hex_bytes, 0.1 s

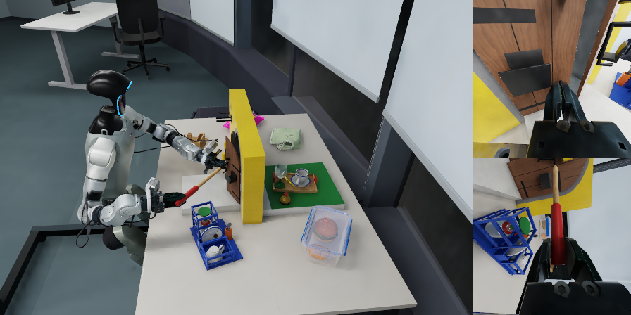R -172 727 823, 94 13 33, 18 -97 -14, 18. L -31 796 1085, 90 15 -42, -42 2 -91, 0. Camera 909, 0 57 82, 100 0 0

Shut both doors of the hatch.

8028128408028057F4FFF8017F08208227F9806FFF
